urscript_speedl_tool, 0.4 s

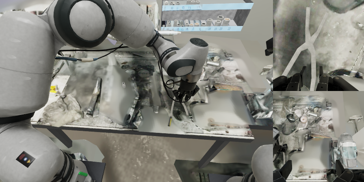R 439 309 402, 7 87 48, 99 -2 -11, 89. L 212 669 503, 0 100 0, 97 0 22, 31. Camera 699, -5 75 66, 100 7 0

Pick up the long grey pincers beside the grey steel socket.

speedl(in_tool([0.000, 0.000, 0.000, 0.00, 0.00, 0.00]), a=5) # right
rq_move(0) # right
speedl(in_tool([-0.003, -0.002, 0.032, 0.01, 0.00, 0.01]), a=5) # left
rq_move(166) # left
